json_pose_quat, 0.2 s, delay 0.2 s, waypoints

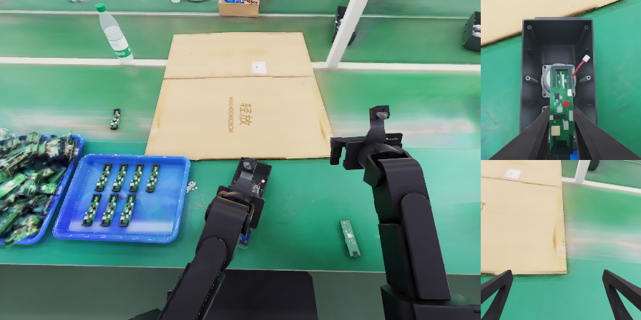R 527 -257 162, 84 -5 -55, 1 -99 11, 99. L 402 15 84, 51 -18 -84, -33 -94 0, 25. Base. Camera 219 25 598, 50 0 -87, 0 -100 0
{"right": {"position": [0.527, -0.257, 0.162], "rotation": [0.047, 0.879, 0.033, 0.473], "gripper": 0.099}, "left": {"position": [0.402, 0.015, 0.084], "rotation": [0.047, 0.946, -0.160, 0.277], "gripper": 0.025}, "base": [0.000, 0.000, 0.000]}

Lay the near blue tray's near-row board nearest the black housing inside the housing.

{"right": {"position": [0.528, -0.257, 0.162], "rotation": [0.047, 0.879, 0.034, 0.474]}, "left": {"position": [0.403, 0.015, 0.084], "rotation": [0.045, 0.947, -0.163, 0.271], "gripper": 0.000}, "base": [0.000, 0.000, -0.001]}
